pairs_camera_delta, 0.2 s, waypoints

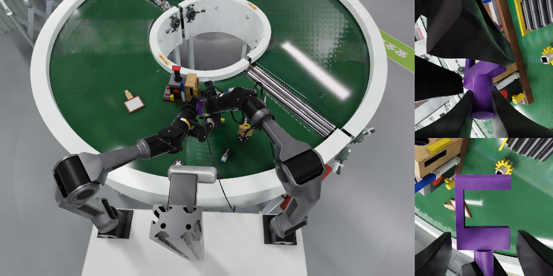R -20 -108 895, -58 3 81, 20 97 11, 61. L -53 -102 881, 20 -49 85, -40 75 53, 18. Camera 921, 1 -47 -88

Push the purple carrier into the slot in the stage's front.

R: position x=+16 y=+0 z=-18 rotation rx=-0.3 ry=+0.1 rz=+0.0 grip=+1 | L: position x=+0 y=+0 z=+0 grip=-18
